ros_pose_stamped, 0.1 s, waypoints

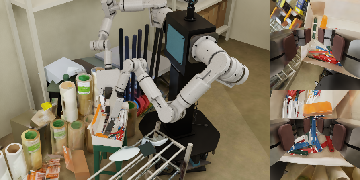R 474 -93 477, 16 51 -84, 90 -43 -10, 29. L 563 129 516, 33 2 -94, -24 -97 -11, 28. Camera 862 1478 1755, -28 -78 -56, -94 34 0
right_pose: {position: {x: 0.4738, y: -0.0932, z: 0.4771}, orientation: {x: -0.819, y: -0.500, z: -0.209, w: 0.186}}
right_gripper: {position: 0.0292}
left_pose: {position: {x: 0.5630, y: 0.1293, z: 0.5164}, orientation: {x: -0.977, y: 0.128, z: -0.167, w: 0.032}}
left_gripper: {position: 0.0282}

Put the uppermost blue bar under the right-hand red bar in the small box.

right_pose: {position: {x: 0.4738, y: -0.0932, z: 0.4773}, orientation: {x: -0.819, y: -0.501, z: -0.208, w: 0.186}}
right_gripper: {position: 0.0336}
left_pose: {position: {x: 0.5629, y: 0.1297, z: 0.5163}, orientation: {x: -0.977, y: 0.131, z: -0.164, w: 0.037}}
left_gripper: {position: 0.0396}
